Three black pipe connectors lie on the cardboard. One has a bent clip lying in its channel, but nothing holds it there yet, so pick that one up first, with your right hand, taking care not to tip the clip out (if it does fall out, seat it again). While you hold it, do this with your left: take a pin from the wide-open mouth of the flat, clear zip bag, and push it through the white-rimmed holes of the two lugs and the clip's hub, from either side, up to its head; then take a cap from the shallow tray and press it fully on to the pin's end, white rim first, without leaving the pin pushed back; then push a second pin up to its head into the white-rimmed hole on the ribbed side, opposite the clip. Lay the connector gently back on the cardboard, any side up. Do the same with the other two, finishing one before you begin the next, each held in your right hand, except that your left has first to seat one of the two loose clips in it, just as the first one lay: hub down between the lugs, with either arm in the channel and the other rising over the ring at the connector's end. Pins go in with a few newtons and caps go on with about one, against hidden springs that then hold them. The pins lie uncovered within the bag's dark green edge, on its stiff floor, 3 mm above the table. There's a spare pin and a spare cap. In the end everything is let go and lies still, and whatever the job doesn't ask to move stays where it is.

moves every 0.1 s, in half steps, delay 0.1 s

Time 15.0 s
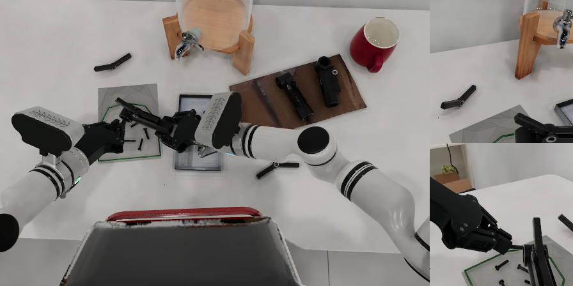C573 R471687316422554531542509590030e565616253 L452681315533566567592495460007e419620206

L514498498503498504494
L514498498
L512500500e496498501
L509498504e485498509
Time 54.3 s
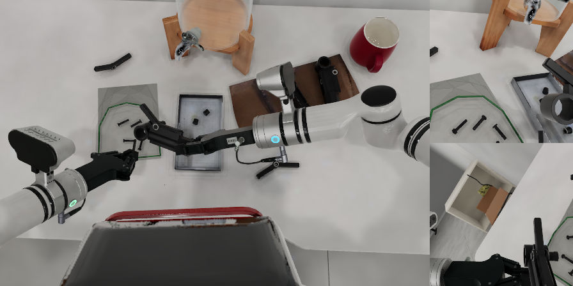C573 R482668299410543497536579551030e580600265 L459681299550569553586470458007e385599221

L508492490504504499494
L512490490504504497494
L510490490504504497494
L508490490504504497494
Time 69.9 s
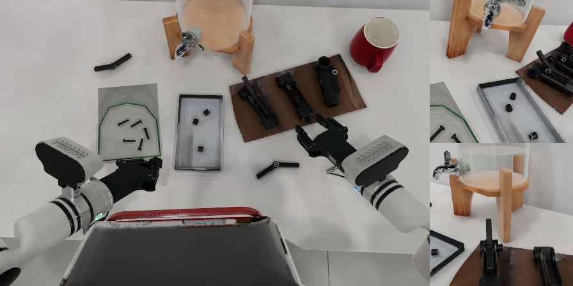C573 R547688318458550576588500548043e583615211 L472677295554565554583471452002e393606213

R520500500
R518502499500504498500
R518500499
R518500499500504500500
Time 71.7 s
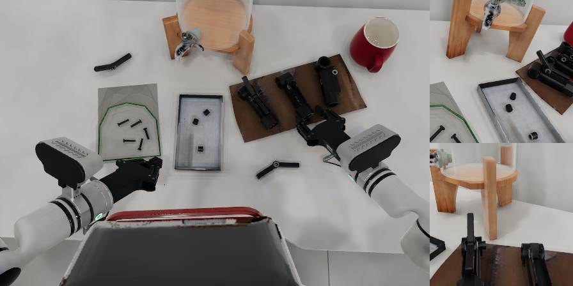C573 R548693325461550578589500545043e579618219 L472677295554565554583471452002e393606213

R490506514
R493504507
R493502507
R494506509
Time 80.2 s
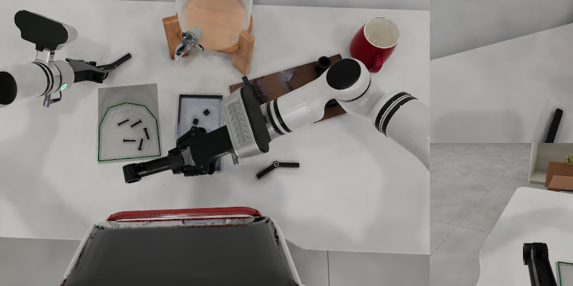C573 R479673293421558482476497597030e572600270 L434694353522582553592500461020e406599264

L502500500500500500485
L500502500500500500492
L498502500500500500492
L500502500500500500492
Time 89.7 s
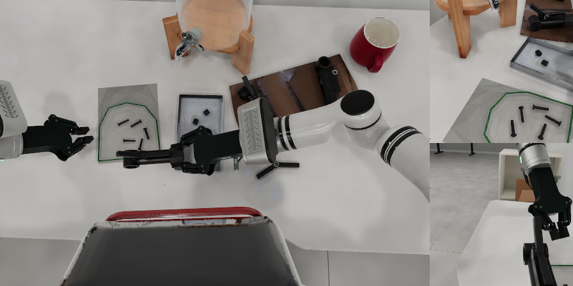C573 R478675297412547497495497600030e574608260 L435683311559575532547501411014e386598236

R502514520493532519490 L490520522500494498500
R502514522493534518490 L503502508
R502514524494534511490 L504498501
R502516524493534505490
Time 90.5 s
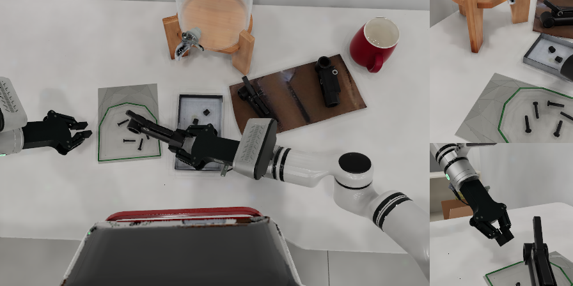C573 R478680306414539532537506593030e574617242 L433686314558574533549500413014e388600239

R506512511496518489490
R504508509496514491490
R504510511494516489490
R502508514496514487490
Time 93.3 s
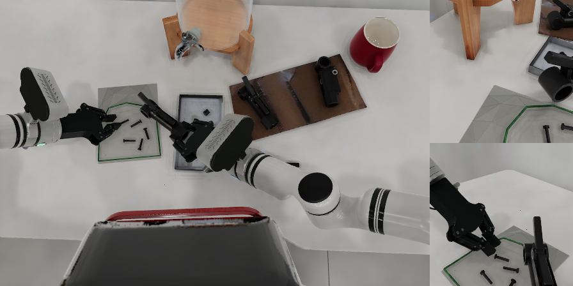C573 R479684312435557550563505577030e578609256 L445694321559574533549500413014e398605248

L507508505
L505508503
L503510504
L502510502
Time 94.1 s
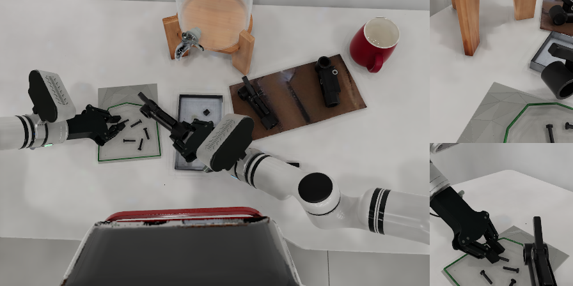C573 R479684312435557550563505577030e578609256 L447698322558574533549500413014e401607250

L500500500500498500486
L498502498500500500494
L498502498498500500494
L500500500498500500494
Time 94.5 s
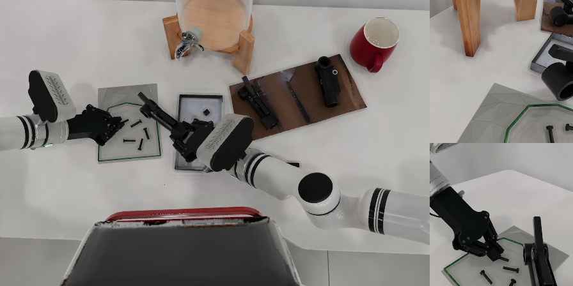C573 R479684312435557550563505577030e578609256 L447698322559574534550500413007e401607250

hold
hold
L496502499
L496502499
hold
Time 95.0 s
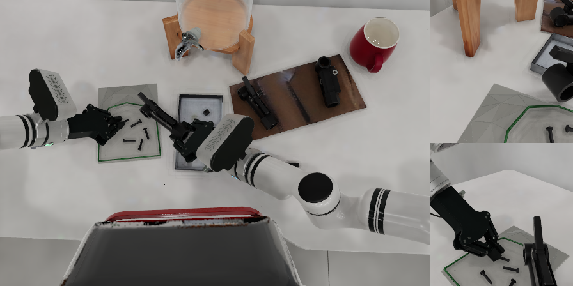C573 R479684312435557550563505577030e578609256 L447698322559574533550499413007e401607250

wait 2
L500490498
L500480498
L508468490505490503494
L518458485505482503494
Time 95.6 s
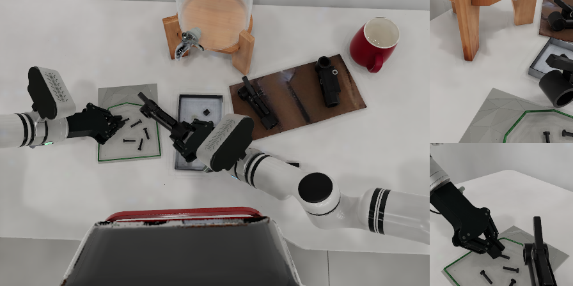C573 R479684312435557550563505577030e578609256 L448696322559574533550499413007e399606249

L529454470509478504494
L522462474510476508494
L519470480509488504494
L522468486511488504494e513530439
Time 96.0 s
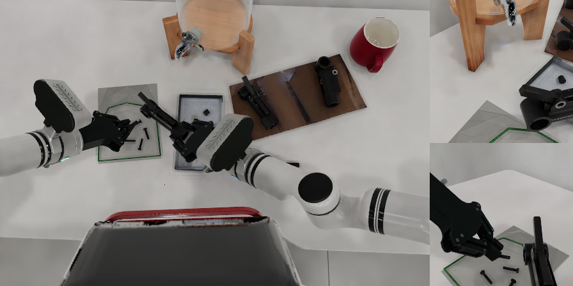C573 R479684312435557550563505577030e578609256 L455687317550574545565502424007e390602237

L518476487507486503494e524540441
L530474476507482505494
L525472481505480503494
L529476483504486499494
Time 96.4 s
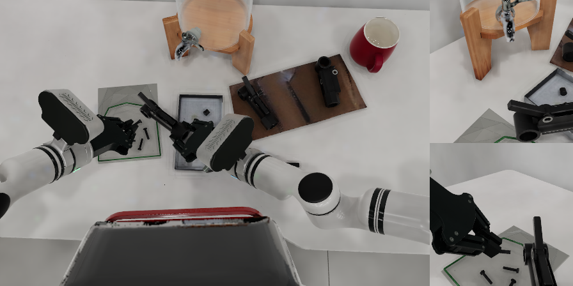C573 R479684312435557550563505577030e578609256 L458681315543573553572508431007e394608227

L512490490502492500494
L508496497
hold
hold
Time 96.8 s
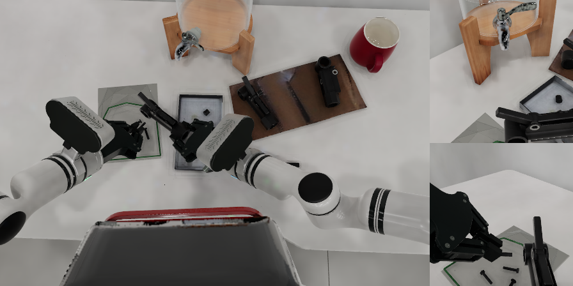C573 R479684312435557550563505577030e578609256 L461679312539572557576509436007e400613220

hold
L507498507
L513498514500498498494
L515498518
L515500516502498500494
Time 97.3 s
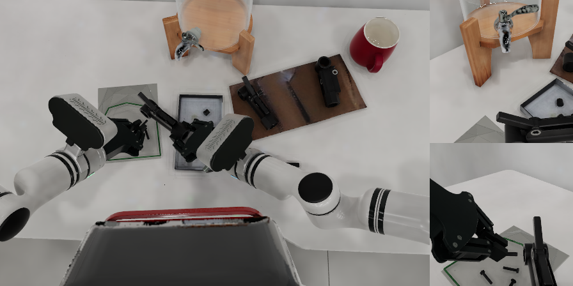C573 R479684312435557550563505577030e578609256 L463678314539572557577509437007e401614221

L512500512
L510500508
L506500509
L505500507
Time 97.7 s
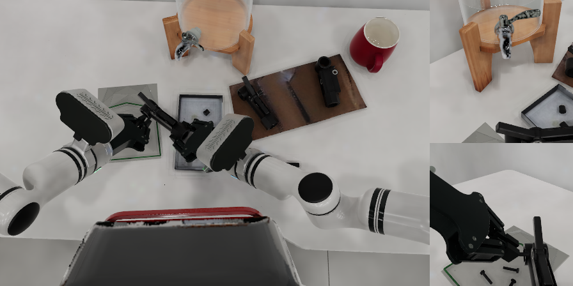C573 R479684312435557550563505577030e578609256 L464679316539571558577509437007e404616223

L507498507
L507498507
L507500507
L505500505
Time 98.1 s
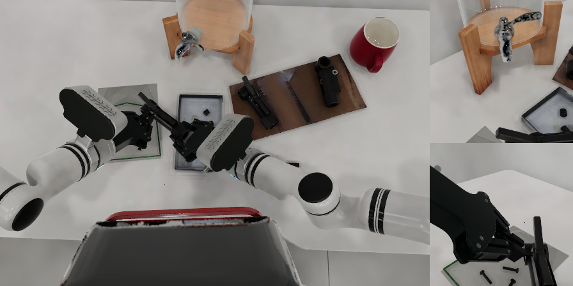C573 R479684313435557550564505577030e578609256 L466679317539571558577509437007e405616224

L503498504
hold
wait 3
L503500504
L505500505
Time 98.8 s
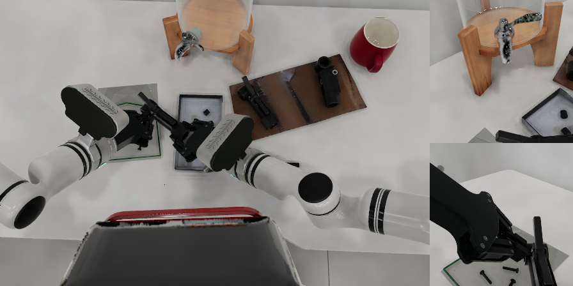C573 R479684313435557550564505577030e578609256 L466679318539571558577509437007e405616225

L505500505
L505498507
R495498497 L508498509
R495498497 L508498509
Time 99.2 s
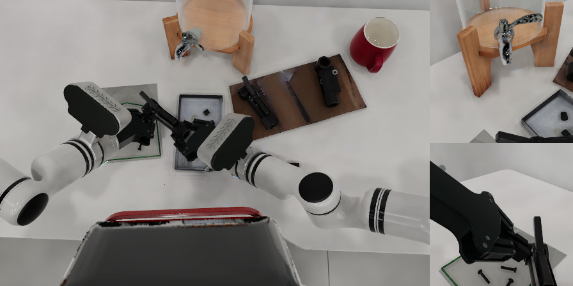C573 R480685313435557550564505577030e578609256 L467679319539572558578509437007e406617226

R495498495 L506498509
R493498493 L505498507
R490498492 L503498506
R490498490 L501498504
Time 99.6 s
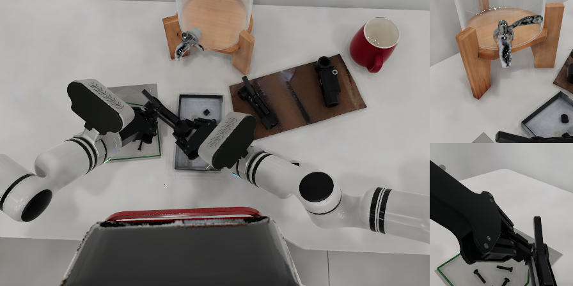C573 R481685314436557551565504576030e578609256 L468679320539572558577509437007e407617227

R488498490 L501498504
R488498490 L501498504
R488498490 L501498504
R488496490 L501496504
R488496490 L501496504
R490498490 L501498504
R490498490 L501498504
R490496490 L500496502
R488498490
R488498490
R490498490
R490498490 L501496504
R490498490 L503496504
R490498490 L503496504
R490498490 L503498504
R490498490 L503496504
R490498490 L503496504
R490498490 L503496504
R490498490 L503496504
R490498490 L503496504
R490498490 L503496504
R490498490 L501496504
R490498492 L500498502
R495500497
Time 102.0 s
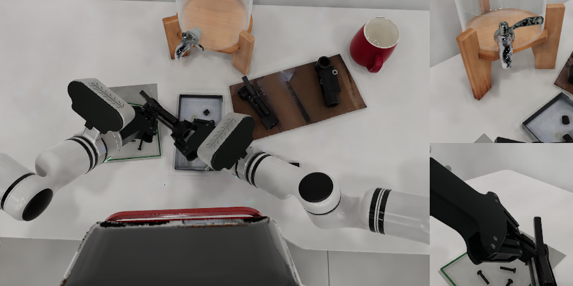C573 R480684313435557550564505577030e578609256 L468679320538572558578509438007e407617227

hold
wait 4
L502498500502500498514
L502498500502500498506
hold
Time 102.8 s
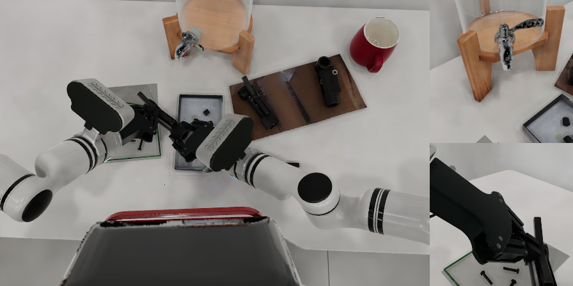C573 R479684312435557550563505577030e578609256 L468678321539571559578509438011e407617227

L498504498
R503498504 L497504496
R503498504 L497504496
R503498504 L498504498
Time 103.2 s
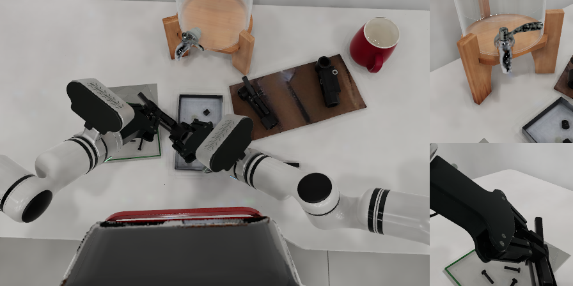C573 R479685312435557549563506577030e578609256 L469678321540570559578509438012e407617227

R503498504 L498504498
R503498504 L498504498
R503500504 L493508493
L488512488
L480518481
R505500503 L478520478
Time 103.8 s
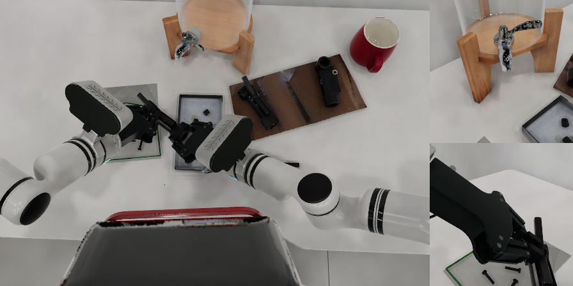C573 R479684312434557549563506577030e578609256 L468679320540570559577509437012e406617226

R505500505 L480518481
R505500505 L485514486
R507502505 L490508492498500500494
R507502505 L495504495498500500494
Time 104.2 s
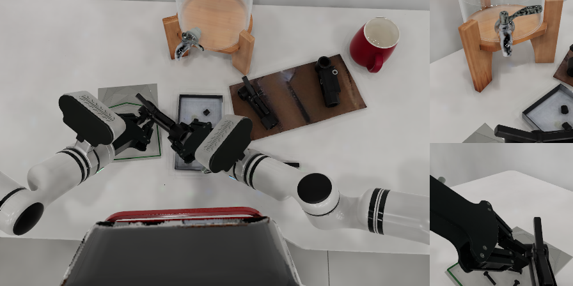C573 R479684312434557549563506578030e578609256 L465681317540570559578509438012e404616223

R507502505 L497502496
R507502505
R507504505
R507504505
R507504505 L502502502
R507502505 L507502507
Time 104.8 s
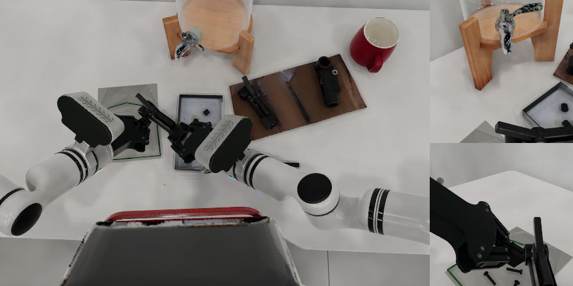C573 R478684312434557549563506578030e578609256 L464681317539571559578509437003e404616223

R507502505 L510500510
R507502505 L512498512
R505502503 L512498512
L513496514
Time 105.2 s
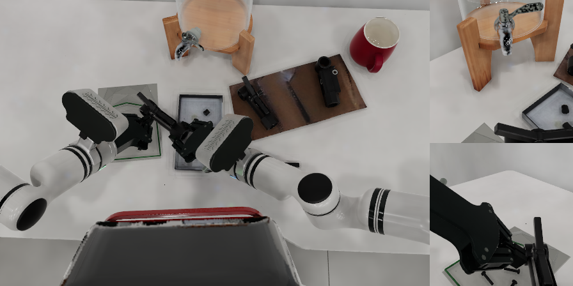C573 R479684312435557550563505577030e578609256 L466682318539571558577509437003e405616224

L513496514
L515494514
L512494512
L512494510
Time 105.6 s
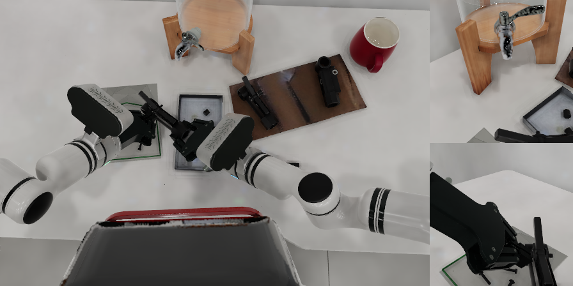C573 R480684313435557550564505577030e578609256 L467682320539571558577509437003e406617226

R497500496 L510494508
R497500494 L507494507
R495500495 L502492502
R495500495 L497494496
R495500497 L490494488
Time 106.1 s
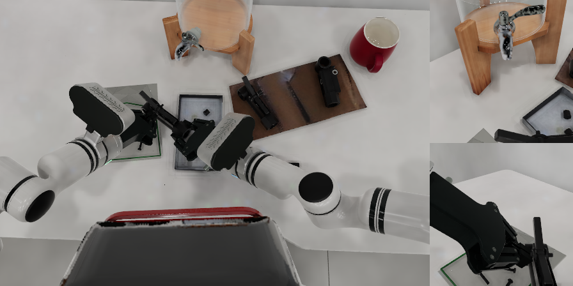C573 R480684313435557550564505577030e578609256 L468682320539572558578509437003e407617227

L487494486
L490496490
R507502505 L490500490
R507502507 L490502488
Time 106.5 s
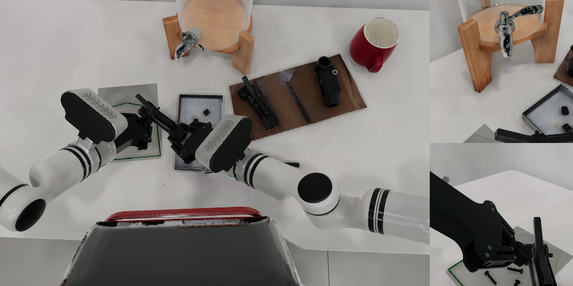C573 R478684312434557549563506578030e578609256 L466681318539571559578509437003e405616224

R507502505 L490502488
R507502507 L490502488
R507502507 L490500490
R507502507 L490500490
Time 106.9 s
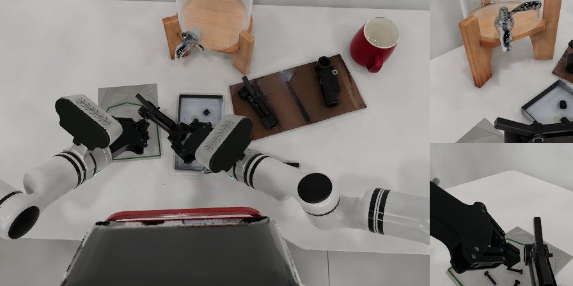C573 R478684312434557549563506578030e578609256 L464681315540571559577509437003e403615222

R507502507 L495500493
R507502507 L497502496
R505502505
R505502503
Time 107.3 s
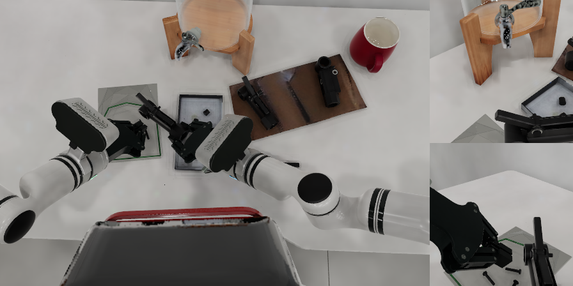C573 R479684312434557549563506577030e578609256 L462681314539571559578509437003e402615220

hold
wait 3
R526496499506504497490 L508502497497508507515
R548490497513506496490 L515504495494516513515
R566488492517508495490 L524500498495520515509
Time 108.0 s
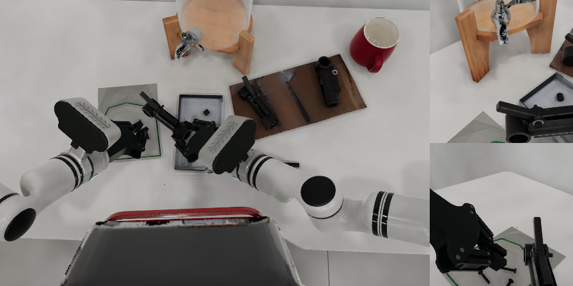C573 R481684312435557551564504577030e579609255 L463682313539572557576509436008e402614221

R572486493519510494490 L524498498495520517500
R574486495519510493490 L524498496495520517500
R574486493519510493490 L524498498495522515500
R574484493519510493490 L526500497493522516500
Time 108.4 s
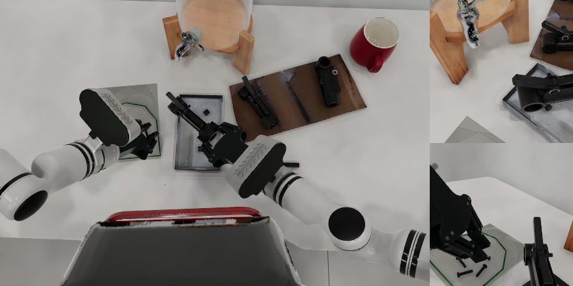C573 R496680311441551563568488572030e587612237 L467683312537580547563515424017e402613233

R572488491517510493490 L522502496493520518500
R574488491519510493490e511494427 L524500496495520517500
R576486490521508492490e524482463 L528500495495522517500
R572486491523506490490 L528500495495522515500
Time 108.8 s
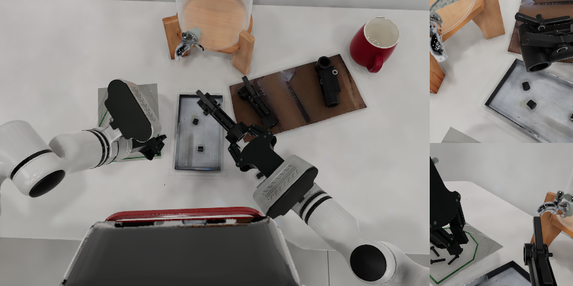C573 R510677310448544573573477565030e590611221 L471684311533587538550518415017e404611245

R557488492519506491490 L531502494491526518500
R548490493513506494490 L535502494490528524500e551488570
R528496495508504497490 L539500493492530524500e563486568
R510500498 L543500490490532522500
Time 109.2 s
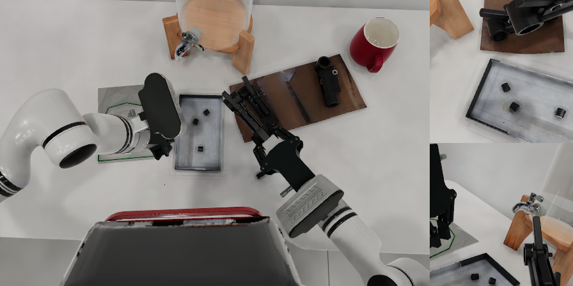C573 R520674308453538580574467559030e594608219 L475685310526592528533519408017e410609256

L539502491490532524500
L539498493492528522500
L529498493494518513500
L524498496496516511500
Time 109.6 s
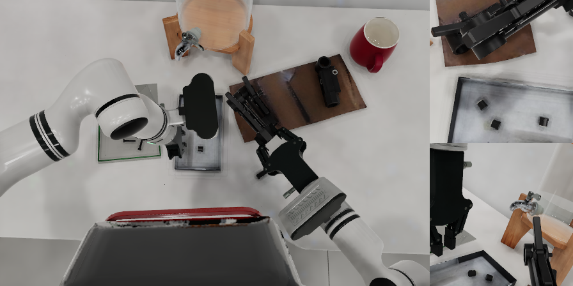C573 R522675308454537581574465558030e594608218 L482686308514598516508515402017e424604269

L519502494494516513500
L523500494494516511500
L521500492496514511500
L513498496499508506500e522478518
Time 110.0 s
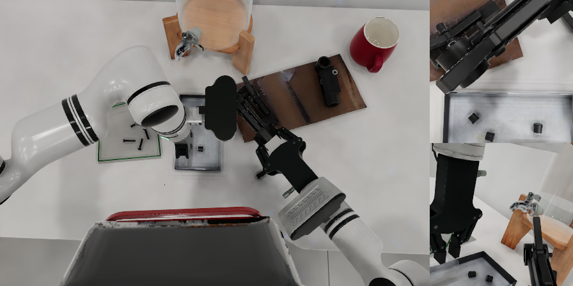C573 R522675308454537581574465558030e594608218 L485686307507599512497512401017e432600273

L515500493497510507500e524476518
L512498500496512509500
L516498499497510507500
L513498496
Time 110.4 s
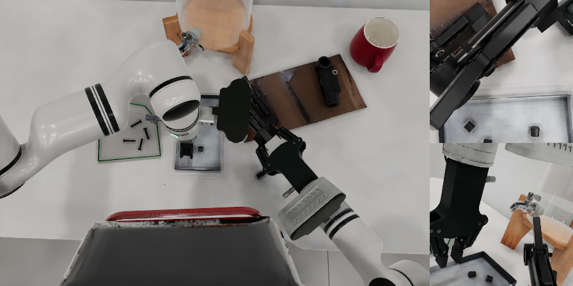C573 R522674308454537581574465558030e594608218 L487686307502600509489509401017e438597276

L506500497
L502500498
L504500497
L504500497
L504500497
L504500497
L504500497
hold
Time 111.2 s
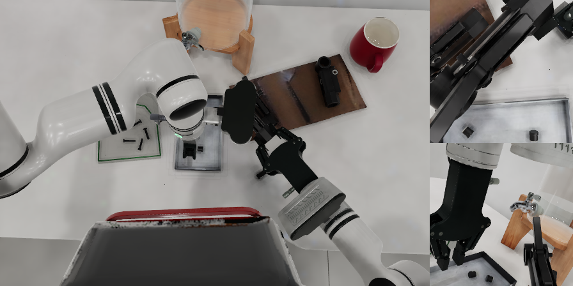C573 R522674308454537581574465558030e594608218 L488686306501600509488509401017e440596277

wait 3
L506512499
L514526499
L520534498
L520532498
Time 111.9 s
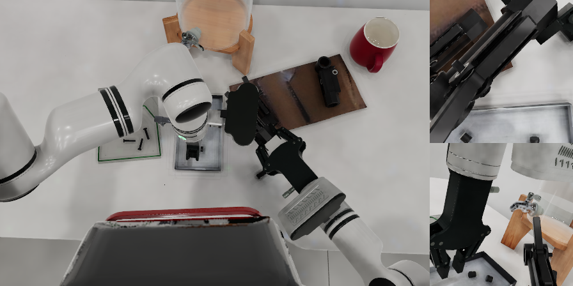C573 R522674308454537581574465558030e594608218 L490690306501600508488508401017e442597276

L516528499
L510520500e515490505
L508516501e511488506
L505512505
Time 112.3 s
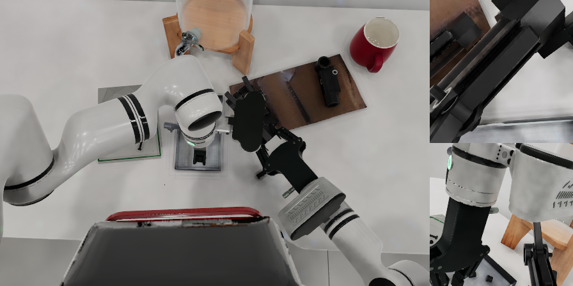C573 R522674308454537581574465558030e594608218 L492695306501600508488508401017e446597275

L503512504
L506510497
L504510497
L500512500e507492505
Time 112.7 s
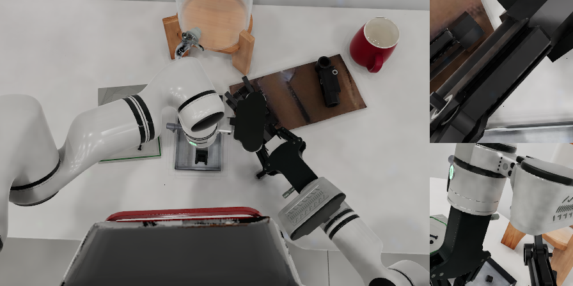C573 R522674308454537581574465558030e594608218 L493697306501600508488509401017e448597275

L500512500e505490507
L501506504
L499502504
hold
